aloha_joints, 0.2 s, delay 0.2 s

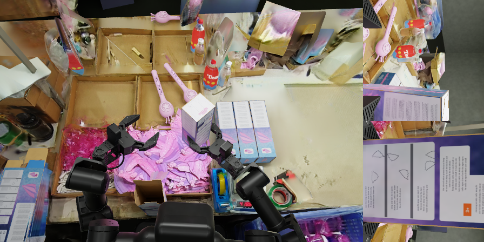R joints -2 -37 19 -126 -37 22 9, 505 -37 230, 69 71 -11, 72 -70 -1, 98. L joints -19 20 15 -151 26 89 -35, 469 142 344, 73 -61 -30, -64 -77 1, 108. Camera 35 4 1282, 43 2 -90, 5 -100 1
[-0.331, 0.351, 0.263, -2.638, 0.451, 1.558, -0.615, 1.00, -0.042, -0.652, 0.325, -2.206, -0.637, 0.380, 0.161, 0.91]

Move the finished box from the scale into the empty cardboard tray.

[-0.561, 0.366, 0.103, -2.441, 0.920, 1.505, -0.096, 1.00, -0.300, -0.452, 0.490, -1.991, -0.548, 0.418, 0.180, 0.77]
